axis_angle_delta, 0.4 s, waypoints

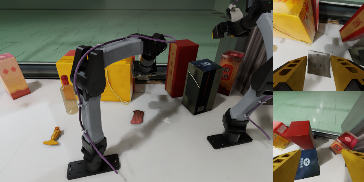R 282 -361 410, 83 -1 -55, -1 -100 0, 93. L 284 41 242, 63 -5 -77, -8 -100 0, 54. Camera -433 238 619, 82 -19 -54, -22 -97 0

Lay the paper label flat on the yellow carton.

right position: 0.0 0.0 0.0
left position: 12.1 8.7 8.8; rotation: 0.62 -0.07 0.78 2.4; gripper: 5.1
